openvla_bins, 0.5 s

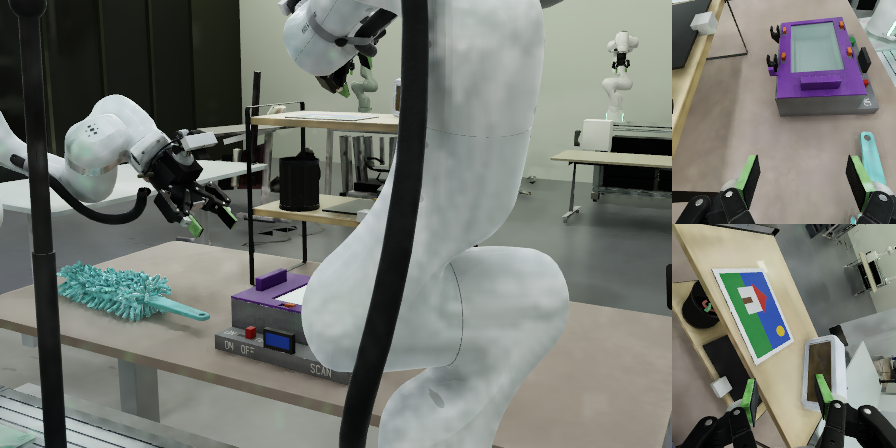R 33 -255 1301, 20 40 89, 61 -76 21, 62. L -215 11 1360, 66 70 -28, -54 18 -82, 86. Camera 458, 0 -98 -22

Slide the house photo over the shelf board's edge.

94 152 132 159 123 63 183 128 128 128 128 128 128 254
